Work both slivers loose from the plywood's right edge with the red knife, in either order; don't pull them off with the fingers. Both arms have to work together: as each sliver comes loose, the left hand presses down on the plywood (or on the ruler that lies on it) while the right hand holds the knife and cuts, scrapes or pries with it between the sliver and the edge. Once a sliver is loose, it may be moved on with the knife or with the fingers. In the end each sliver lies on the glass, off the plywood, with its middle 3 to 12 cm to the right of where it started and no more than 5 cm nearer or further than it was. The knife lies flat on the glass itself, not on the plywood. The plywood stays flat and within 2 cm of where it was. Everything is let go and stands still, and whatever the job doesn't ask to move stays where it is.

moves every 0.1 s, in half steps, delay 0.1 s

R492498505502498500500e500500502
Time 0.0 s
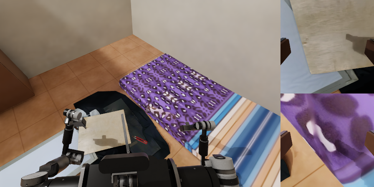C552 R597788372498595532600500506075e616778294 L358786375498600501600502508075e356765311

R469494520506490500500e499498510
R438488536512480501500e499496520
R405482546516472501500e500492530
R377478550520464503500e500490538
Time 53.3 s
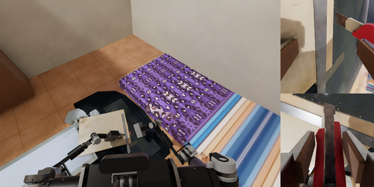C552 R470821377435576507533537413027e574774309 L451827371577561521559420515058e340772291

R495498516 L500504498
R495498518 L498504498
R497500516 L498504498
R497500514 L498504498
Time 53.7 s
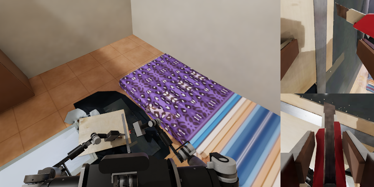C552 R470821380435576507533536413027e573773312 L451827372577561521559420515058e340772291

R497498512498500498490 L498504498
R497498512e499490520 L498504498
R495498512 L498504498
R497500510 L498504498
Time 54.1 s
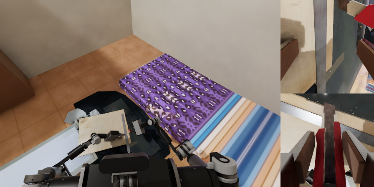C552 R469820383436577506533535412027e572771315 L451827372577561521559420515058e340772291

R498500508 L498504498
R500500506 L498504498
R498500504 L498504498
R496500504 L498504498
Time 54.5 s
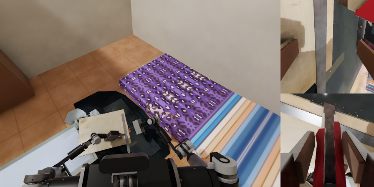C552 R469821385436577506533535412027e571770316 L451827372577561521559420515058e340772291

R496500506 L498504498
R496500506 L498504498
R496500504 L498504498
R498500502e505496512 L498504498
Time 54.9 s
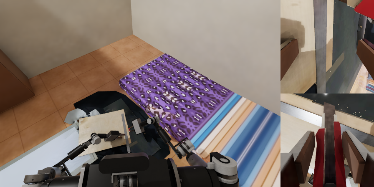C552 R468821386436577506533535412027e571769317 L451827372577561521559420515058e340772291

R498500504e507494512 L500504498
R498500506 L498504498
R496500504 L498504498
R498500502 L498504498
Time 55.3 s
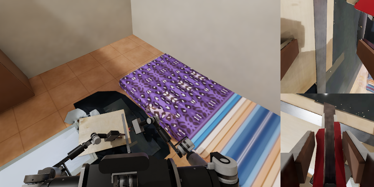C552 R467821386436577506533535412027e571768319 L451827372577561521559420515058e340772291

R498500502 L498504498
R496500504 L498504498
R496500504 L498504498
L498504498
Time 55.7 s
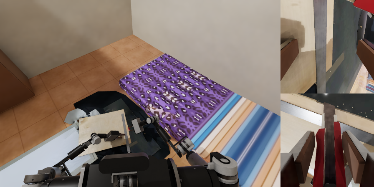C552 R467821387436577506533535412027e570768319 L451827372577561521559420515058e340772291

L498504498
L498504498
L498504498
L498504498
L498504498
L498504498
L498504498
L498504498
L498504498
L498504498
L498504498
L498504498
L498504498
R496500504 L498504498
R494500508 L498504498
R494500508 L498504498
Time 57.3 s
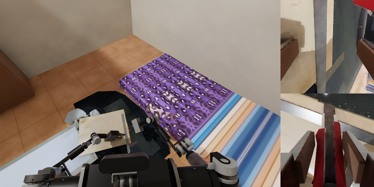C552 R466821388436577506533535412027e570767320 L451827372577561521559420515058e340772291

R494500506 L498504498
R496500506 L498504498
R498500508 L498504498
R498502506 L498504498
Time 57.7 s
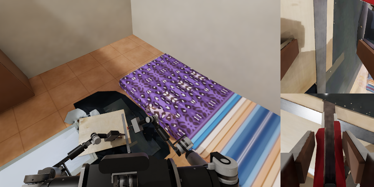C552 R465821389436577506533535412027e568766321 L451827372577561521559420515058e340772291

R498502506 L498504498
R498500506 L498504498
R500500504e505494512 L500504496
R500502504e507496510 L500504496
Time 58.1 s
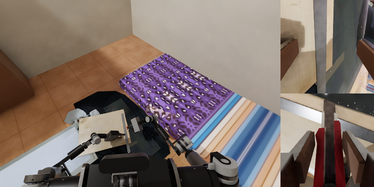C552 R464821390436577506533535412027e568765322 L451827372577561521559420514058e340772291

R502502506 L498504496
R502502506502500498490 L498504496
R500502506 L500506498
R500502506502500500490 L500506498
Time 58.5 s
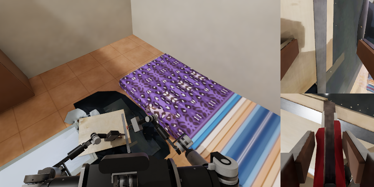C552 R464821391436577507534535413027e568765324 L451827372577561521559420514058e340772291

R500502504 L498504496
R500502504502500500490 L498504496
R500502504 L500504498
R502502504502500500490 L500504498
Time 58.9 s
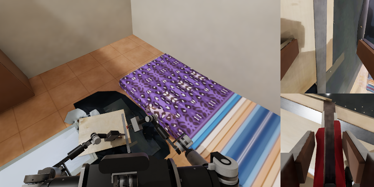C552 R464821392436576508534537413027e568764324 L451827372577561521559420514058e340772291

R502502504 L498504496
L498504496
L498504498
L500504498
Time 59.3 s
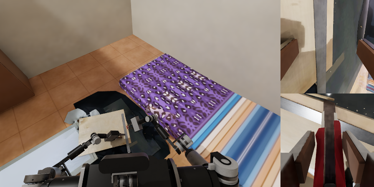C552 R464821393436576508533538414027e568764324 L451827372577561521559420514058e340772291

L500504498
L498504498
L498504496
L498504496
L498504498
L500504498
L500504498
L498504498
L498504498
L498504498
R502502500500498504490 L500504498
R504502502499498508490 L500504498
R506502502499498508490 L498504498
R506502500500498506490 L498504496
R504502500500498504490 L498504496
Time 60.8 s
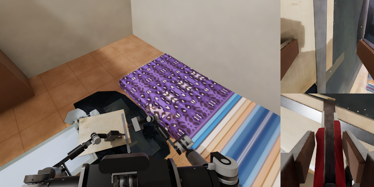C552 R464821393432573507533539414027e570765323 L451827372577561521559420515058e340772291

R502500500 L498504498
R502500500 L498504498
R502500502 L498504498
R502500502 L500504498
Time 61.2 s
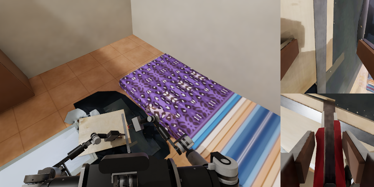C552 R465821393431572507533540414027e570765323 L451827372577561521559420514058e340772291

L500504498
R502500500 L498504498
R502500500 L498504498
R502500502 L498504498
Re509498509 L498504498
R502500500e510498507 L498504498
R504502500 L498504498
L498504498
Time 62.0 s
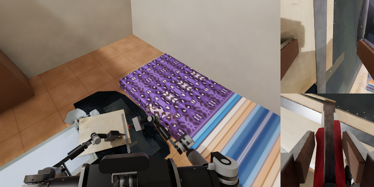C552 R465821394431572507533540414027e571765324 L451827372577561521559420515058e340772291

R502500502 L498504498
L498504498
R504500502 L498504498
L498504498
L498504498
L498504498
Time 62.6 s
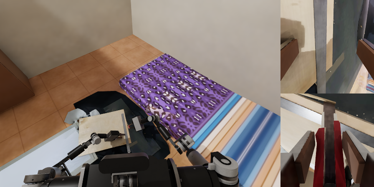C552 R466821394431572507533540414027e572765324 L451827372577561521559420515058e340772291

R502500502 L498504498
L498504498
R502500500 L498504498
R504500500 L498504498
R504500502 L498504498
L498504498
L498504498
L498504498
L500504498
Re508498506 L498504498
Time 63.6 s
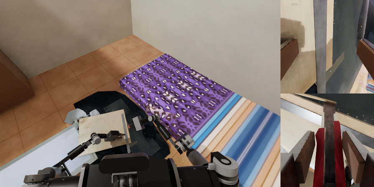C552 R467821395431572507533540414027e572765325 L451827372577561521559420515058e340772291

Re508498506 L498504498
L498504498
L498504498
L498504498
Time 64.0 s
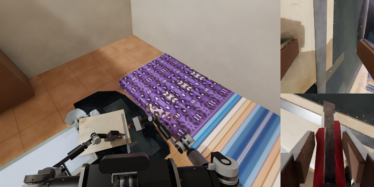C552 R467821395431572507533540414027e573765325 L451827372577561521559420515058e340772291

L498504498
L498504498
L498504498
L498504498
L498504498
L498504498
L498504498
R512496505500502498490 L498504498
R522490507500502496490 L498504498
R518488507 L498504498
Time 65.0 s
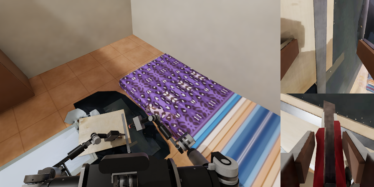C552 R469821395432573507533539414027e574765325 L451827372577561521559420515058e340772291

R518492507 L498504498
R522496507 L498504498
R522498507 L498504498
R520500507 L498504498
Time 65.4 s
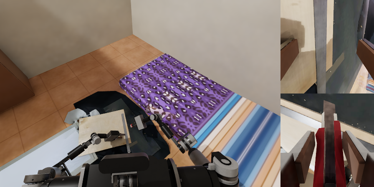C552 R473820397433574507533539414027e577765326 L451827372577561521559420515058e340772291

R518500507 L498504498
R514498507 L498504498
R510498505 L498504498
R510498505 L498504498
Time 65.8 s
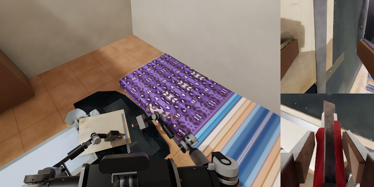C552 R476820398433574507533539414027e579765326 L451827372577561521559420515058e340772291

R512498505 L498504498
R510498503 L498504498
R510498503 L498504498
R508498502 L498504498
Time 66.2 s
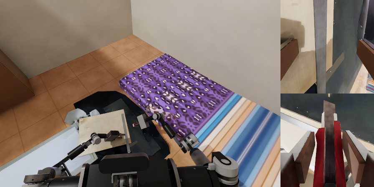C552 R479820399433574507533539414027e581766327 L451827372577561521559420515058e340772291

R506498502 L498504498
R506498502 L498504498
R506498502 L498504498
R506498502 L498504498
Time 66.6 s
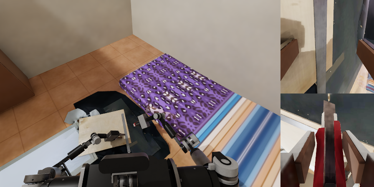C552 R480820399433574507533539414027e582766327 L451827372577561521559420515058e340772291

R504498502 L498504498
R504500502 L498504498
R504500502 L498504498
R504498502 L498504498
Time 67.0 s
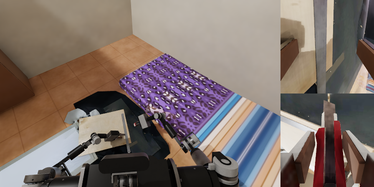C552 R482820400433574507533539414027e583766327 L451827372577561521559420515058e340772291

R504498502 L498504498
L498504498
R502498502 L498504498
R504498502 L498504498
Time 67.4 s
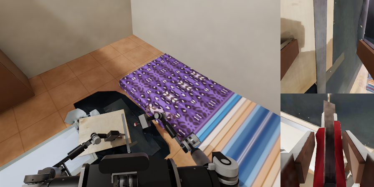C552 R482820400433574507533539414027e583766327 L451827372577561521559420515058e340772291

R504498502 L498504498
R504498500 L498504498
R504498500 L498504498
L498504498
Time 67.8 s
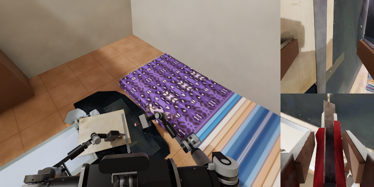C552 R484820400433574507533539414027e584766327 L451827372577561521559420515058e340772291

L498504498
L498504498
L498504498
L498504498
L498504498
L498504498
L498504498
L498504498
L498504498
L498504498
L498504498
L498504498
R502504502 L498504498
R506508502 L498504498
R504508500 L498504498
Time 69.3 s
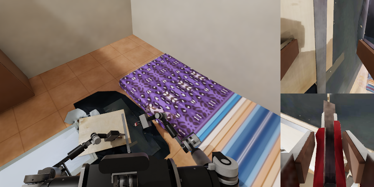C552 R484820400432573507533539414027e584766327 L451827372577561521559420515058e340772291

R502506500 L498504498
R494504498 L498504498
R488502495 L498504498
R486502493 L498504498
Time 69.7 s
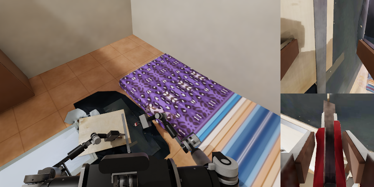C552 R483821400432573507533539414027e584766327 L451827372577561521559420515058e340772291

R486502493 L498504498
R486502493 L498504498
R488502495 L498504498
R494502496 L498504498
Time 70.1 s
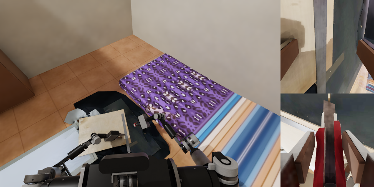C552 R480821399432573507533540414027e582766326 L451827372577561521559420515058e340772291

R494502496 L498504498
R490500495 L498504498
R490500495 L498504498
R492502498 L498504498
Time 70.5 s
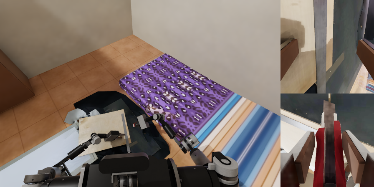C552 R479821398432573507533539414027e581766326 L451827372577561521559420515058e340772291

R492502498 L498504498
R494502498 L498504498
R494500498 L498504498
R494500498 L498504498
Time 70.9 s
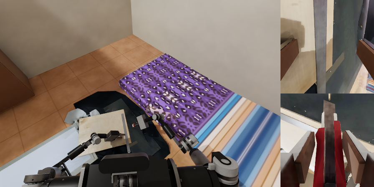C552 R477821398432573507533539414027e580766326 L451827372577561521559420515058e340772291

R494500498 L498504498
R496500498 L498504498
R496500498 L498504498
R496500498 L498504498
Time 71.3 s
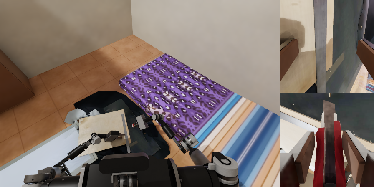C552 R476821397432573507533539414027e579766326 L451827372577561521559420515058e340772291

R496500498 L498504498
R496500498 L498504498
R496500498 L498504498
R494502500 L498504498
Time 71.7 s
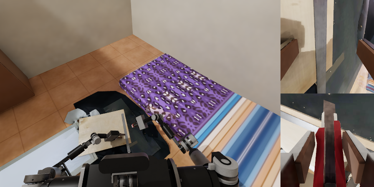C552 R475821397432573507533539414027e579766326 L451827372577561521559420515058e340772291

R494502500 L498504498
R496500498 L498504498
R496500498 L498504498
L498504498
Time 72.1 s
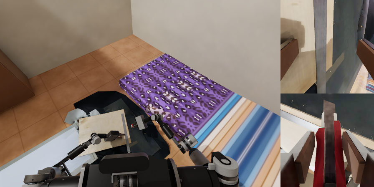C552 R474821397432573507533539414027e578766326 L451827372577561521559420515058e340772291

L498504498
L498504498
L498504498
L498504498
L498504498
L500504498
L498504498
L498504498
L498504498
L498504498
L498504498
L498504498
L498504498
R504490498 L498504498
R506478496 L498504498
R514486495 L498504498
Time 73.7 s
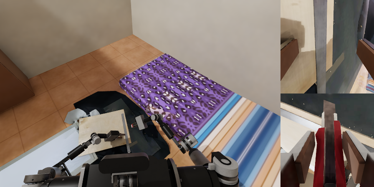C552 R474820396433573507533539414027e579766326 L451827372577561521559420515058e340772291

R523496491 L498504498
R527500488498500500490 L498504498
R527500488496500500490 L498504498
R527498490 L498504498
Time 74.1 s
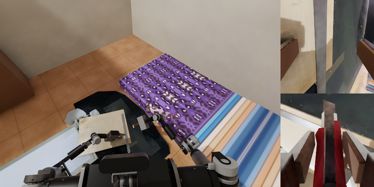C552 R479819394433574506534538414027e583767324 L451827372577561521559420515058e340772291

R525498490498500498490 L498504498
R514500493 L498504498
R516500493 L498504498
R523500489498500500490 L498504498
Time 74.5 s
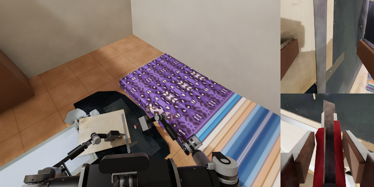C552 R484818392433574505534537413027e587769323 L451827372577561521559420515058e340772291

R527500490 L498504498
R525500490498500500490 L498504498
R525500488496500500490 L498504498
R527498490 L498504498
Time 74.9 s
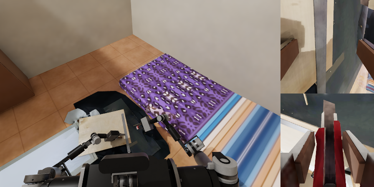C552 R489818390434575504534535413027e591770321 L451827372577561521559420515058e340772291

R516498495 L498504498
R514500493 L498504498
R523500489498500498490 L498504498
R527500488 L498504498
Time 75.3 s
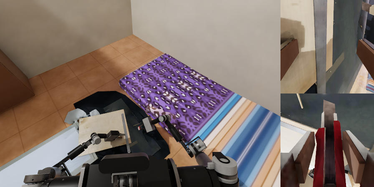C552 R493818388434575503534534412027e594771320 L451827372577561521559420515058e340772291

R525498490498500500490 L498504498
R525500490 L498504498
R527500490496502500490 L498504498
R516500493 L498504498
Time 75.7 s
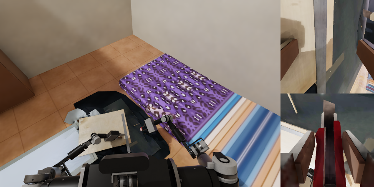C552 R499818386434575502534532412027e599772318 L451827372577561521559420515058e340772291

R514500493 L498504498
R523498489 L498504498
R527498488498500498490 L498504498
R525500490 L498504498
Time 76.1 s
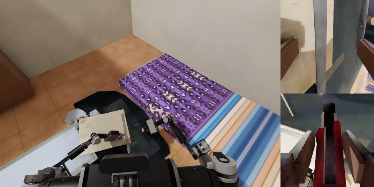C552 R503818384435576501534531411027e602773316 L451827372577561521559420515058e340772291

R523500491498500500490 L498504498
R521500489 L498504498
R519500491 L498504498
R516500493498500500490 L498504498
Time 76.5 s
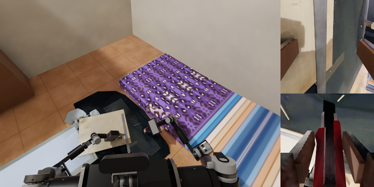C552 R507818381435576500534529411027e606773314 L451827372577561521559420515058e340772291

R514498493 L498504498
R512498495 L498504498
R512500495498500500490 L498504498
R512500495 L498504498
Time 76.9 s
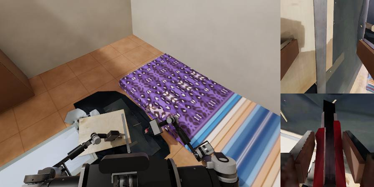C552 R510818380435576499534528410027e608774313 L451827372577561521559420515058e340772291

R510500497 L498504498
R508500497 L498504498
R508498497 L498504498
R508498497498498498490 L498504498
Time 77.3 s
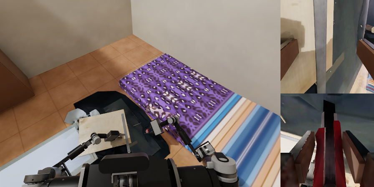C552 R513818379435576499534528410027e609774313 L451827372577561521559420515058e340772291

R506500496 L498504498
R504500498 L498504498
R504500496 L498504498
R506500496 L498504498
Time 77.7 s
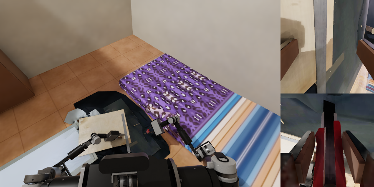C552 R514818379436577498535527410027e610773313 L451827372577561521559420515058e340772291

R506500498 L498504498
R504498498 L498504498
R504498498 L498504498
R504500498 L498504498
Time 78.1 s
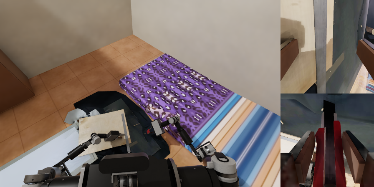C552 R515817378436577498535527410027e611773312 L451827372577561521559420515058e340772291

R504500498 L498504498
R504500498 L498504498
R504500498 L498504498
R504500496 L498504498
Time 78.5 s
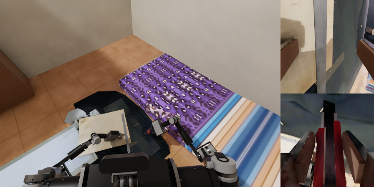C552 R516818378436577498535527410027e612774312 L451827372577561521559420515058e340772291

R504498496 L498504498
L498504498
L498504498
L498504498
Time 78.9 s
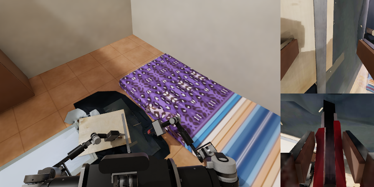C552 R516817377436577498535527410027e612774311 L451827372577561521559420515058e340772291

L498504498
L498504498
L498504498
L498504498
L498504498
L498504498
L498504498
L498504498
L498504498
L498504498
L498504498
R494508500498500500490 L498504498
R488516499 L498504498
R492512499 L498504498
R498508498 L498504498
R500506498 L498504498
